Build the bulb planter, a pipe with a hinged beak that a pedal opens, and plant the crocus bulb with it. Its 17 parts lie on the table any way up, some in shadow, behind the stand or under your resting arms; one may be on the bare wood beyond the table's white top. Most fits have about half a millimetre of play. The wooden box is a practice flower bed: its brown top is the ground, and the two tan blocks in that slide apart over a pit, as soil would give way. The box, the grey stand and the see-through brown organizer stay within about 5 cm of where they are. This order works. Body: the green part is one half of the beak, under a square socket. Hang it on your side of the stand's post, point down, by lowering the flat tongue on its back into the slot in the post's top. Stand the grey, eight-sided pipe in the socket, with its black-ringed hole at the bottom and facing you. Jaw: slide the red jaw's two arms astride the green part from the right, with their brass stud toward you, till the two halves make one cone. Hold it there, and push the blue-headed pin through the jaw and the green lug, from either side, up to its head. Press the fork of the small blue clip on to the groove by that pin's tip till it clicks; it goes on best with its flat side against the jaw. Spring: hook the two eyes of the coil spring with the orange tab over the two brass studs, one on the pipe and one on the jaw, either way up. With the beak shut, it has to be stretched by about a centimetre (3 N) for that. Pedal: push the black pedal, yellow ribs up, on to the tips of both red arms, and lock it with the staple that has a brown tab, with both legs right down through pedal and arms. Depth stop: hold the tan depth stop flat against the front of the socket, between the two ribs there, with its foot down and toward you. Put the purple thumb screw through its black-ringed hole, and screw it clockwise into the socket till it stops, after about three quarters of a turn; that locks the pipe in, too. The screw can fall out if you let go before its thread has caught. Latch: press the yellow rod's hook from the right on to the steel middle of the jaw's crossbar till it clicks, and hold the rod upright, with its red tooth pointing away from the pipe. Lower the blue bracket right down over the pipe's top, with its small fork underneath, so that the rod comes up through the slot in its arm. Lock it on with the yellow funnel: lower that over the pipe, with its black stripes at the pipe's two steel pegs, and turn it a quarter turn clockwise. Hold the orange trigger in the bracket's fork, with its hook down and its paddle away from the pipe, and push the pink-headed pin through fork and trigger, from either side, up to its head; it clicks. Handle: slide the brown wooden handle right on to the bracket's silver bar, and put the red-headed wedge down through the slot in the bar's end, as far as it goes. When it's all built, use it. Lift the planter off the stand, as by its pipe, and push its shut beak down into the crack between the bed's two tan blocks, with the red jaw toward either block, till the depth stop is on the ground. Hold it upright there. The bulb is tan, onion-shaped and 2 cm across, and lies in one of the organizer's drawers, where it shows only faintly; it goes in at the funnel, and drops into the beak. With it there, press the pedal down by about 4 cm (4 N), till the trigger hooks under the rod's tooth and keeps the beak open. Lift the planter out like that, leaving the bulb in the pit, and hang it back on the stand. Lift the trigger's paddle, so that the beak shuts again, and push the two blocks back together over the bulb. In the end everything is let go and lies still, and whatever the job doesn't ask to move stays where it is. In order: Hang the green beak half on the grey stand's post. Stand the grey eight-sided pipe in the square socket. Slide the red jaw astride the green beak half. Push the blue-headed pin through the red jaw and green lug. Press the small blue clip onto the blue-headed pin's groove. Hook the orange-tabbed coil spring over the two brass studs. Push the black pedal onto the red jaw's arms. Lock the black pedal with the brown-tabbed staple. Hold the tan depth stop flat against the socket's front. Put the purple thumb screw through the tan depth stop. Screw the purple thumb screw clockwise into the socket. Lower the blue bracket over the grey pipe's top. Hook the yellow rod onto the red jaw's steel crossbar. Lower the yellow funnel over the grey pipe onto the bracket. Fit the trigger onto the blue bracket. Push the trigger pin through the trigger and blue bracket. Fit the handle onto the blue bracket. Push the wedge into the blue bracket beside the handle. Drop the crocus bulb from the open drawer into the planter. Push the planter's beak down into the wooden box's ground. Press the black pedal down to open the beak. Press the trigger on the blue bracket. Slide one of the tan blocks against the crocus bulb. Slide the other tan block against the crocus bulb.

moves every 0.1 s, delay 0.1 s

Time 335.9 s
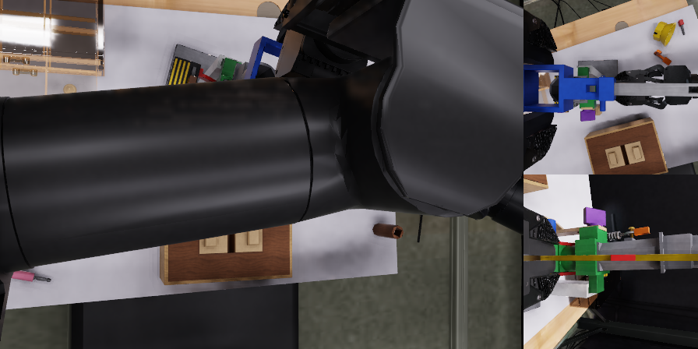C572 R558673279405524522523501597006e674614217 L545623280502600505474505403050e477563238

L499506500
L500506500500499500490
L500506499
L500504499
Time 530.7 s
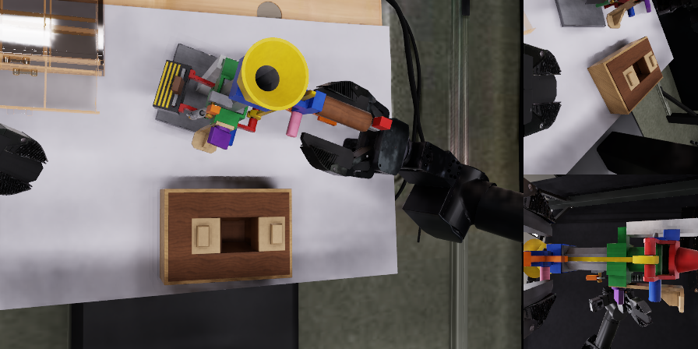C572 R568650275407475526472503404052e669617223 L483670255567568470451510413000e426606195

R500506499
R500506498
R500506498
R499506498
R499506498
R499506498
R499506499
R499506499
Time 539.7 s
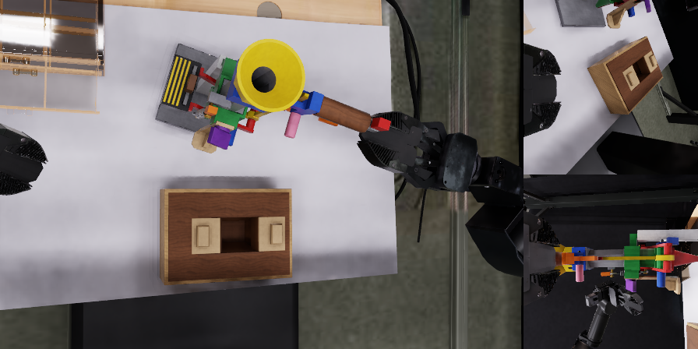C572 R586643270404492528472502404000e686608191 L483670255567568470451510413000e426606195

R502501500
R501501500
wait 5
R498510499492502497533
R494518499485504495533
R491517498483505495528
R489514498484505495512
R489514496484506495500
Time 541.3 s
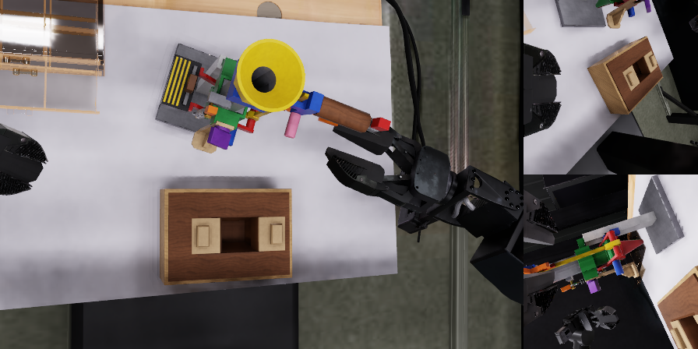C572 R579659267412524540454464419032e687604184 L483670255567568470451510413000e426606195

R491513490484506495500
R492513488484506494500
R493512487485506494500
R494511485485506494500
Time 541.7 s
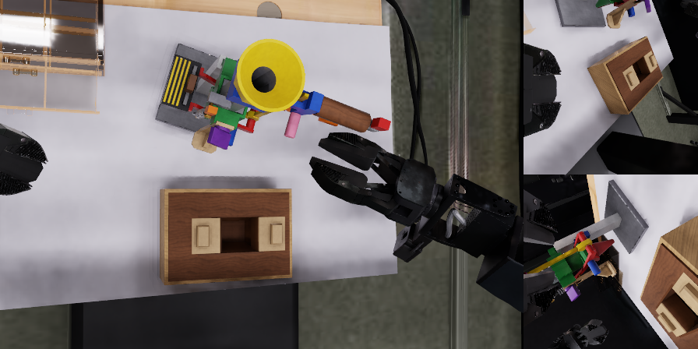C572 R577666263419541541442451435032e687603184 L483670255567568470451510413000e426606195

R495511484485505494500
R496511482485505494500
R497511482485505493500
R496511481485504493500
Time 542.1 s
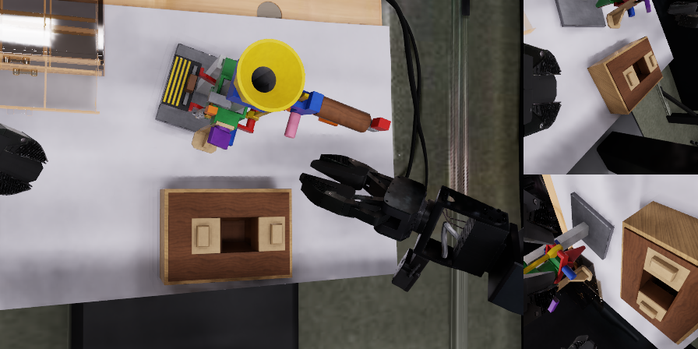C572 R577672255428559536431444454032e687603186 L483670255567568470451510413000e426606195

R496510481485504493500
R497510481485503493500
R497509481485502492500
R498508484484502492500
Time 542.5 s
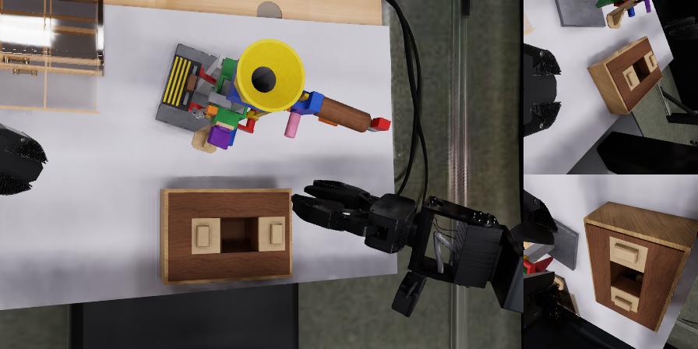C572 R576677246437574524423443472032e686604192 L483670255567568470451510413000e426606195

R499508486485502492500
R500508489485501491500
R498507488484500491500
R498505491485499491500
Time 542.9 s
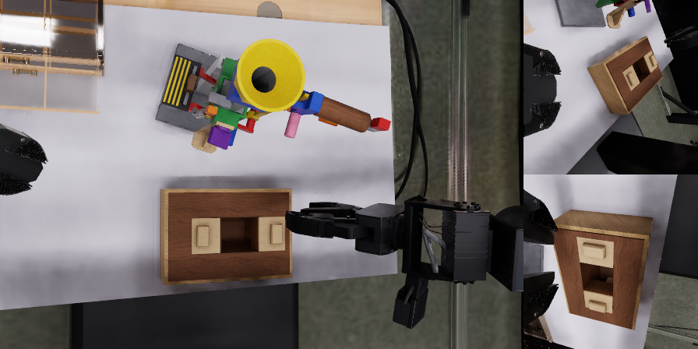C572 R575681239448585505415449487032e683605202 L483670255567568470451510413000e426606195

R499504492485499491500e487496533
R499503493485499491500e485494534
R500503495486499491500
R500502499492499494500
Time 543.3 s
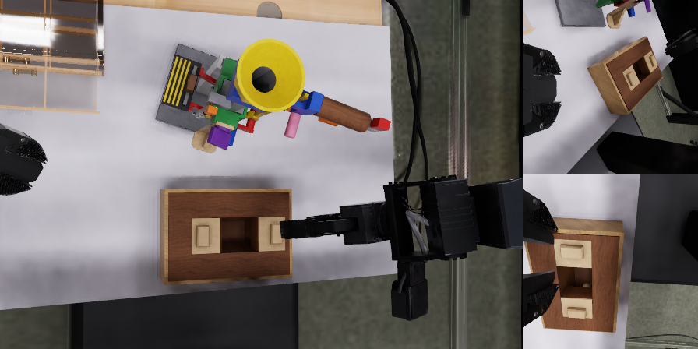C572 R575682234459590484409458496032e677605214 L483670255567568470451510413000e426606195

R500501499493499494500
R499501495490499493500
R498501497491499494500
R500500498491498493500
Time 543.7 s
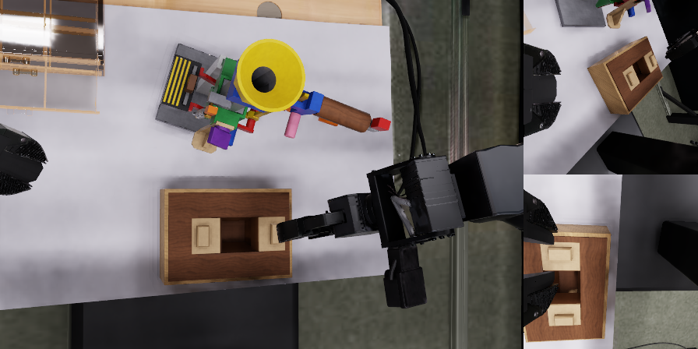C572 R575683232468590472406466499032e671605223 L483670255567568470451510413000e426606195

R500499496489498491500
R499499498491499493500
R499500502497500497500
R500500503
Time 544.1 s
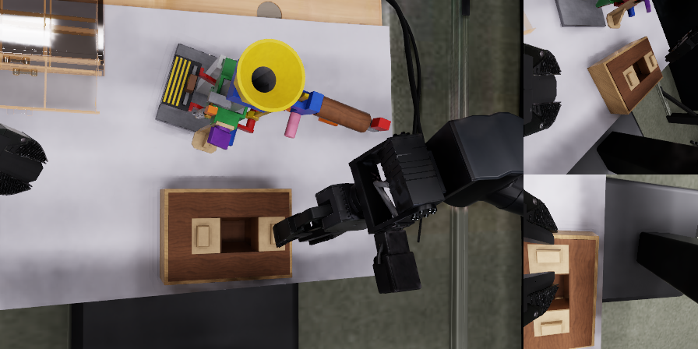C572 R575683230476589461403474500032e667605229 L483670255567568470451510413000e426606195

R500500503
R499500502
R499500502
R499500502
R500500502
R500500502
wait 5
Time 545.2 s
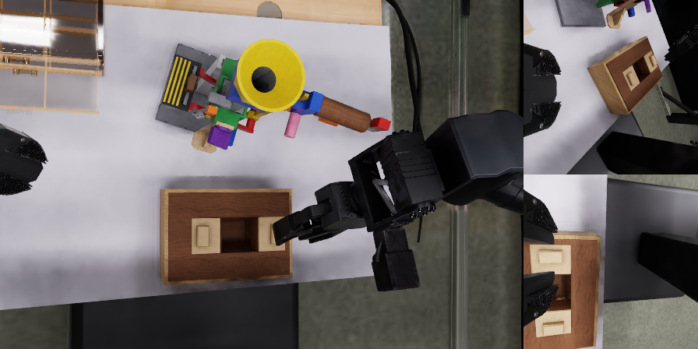C572 R575683230476589462403474500032e666605229 L483670255567568470451510413000e426606195

hold
R498502501506501496500
R497505501512501491500
R496504496515500490500
R496504495515501490500
R496504495514501490500
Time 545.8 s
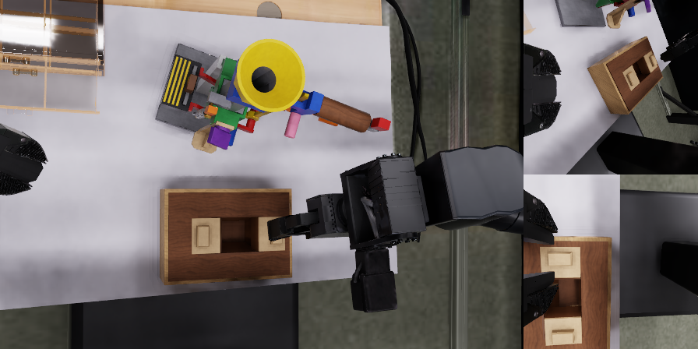C572 R574685232488598482401488500032e663603232 L483670255567568470451510413000e426606195

R495505495514500490500
R497508495510500492500
R498510493505500496500
R500511496503500497500
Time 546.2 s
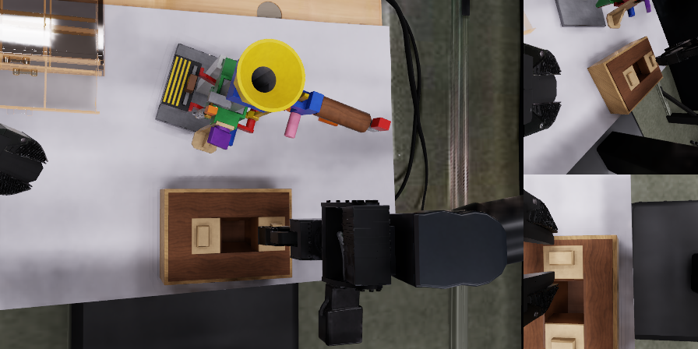C572 R572688232498600498400498500032e657603237 L483670255567568470451510413000e426606195

R500509495e492500506
R500507496
R501507498
R500507499
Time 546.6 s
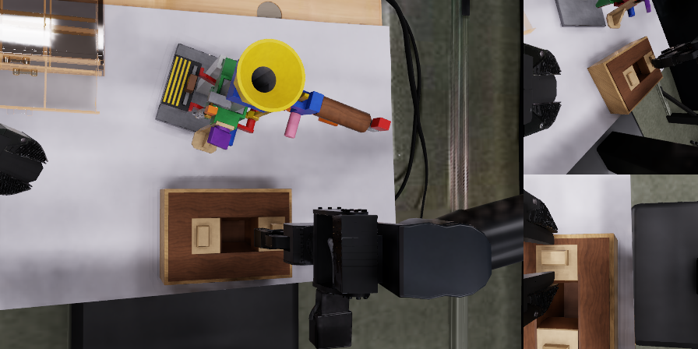C572 R572691231500600499400500500032e655604239 L483670255567568470451510413000e426606195

R500508498
R500506498
R500503498
hold
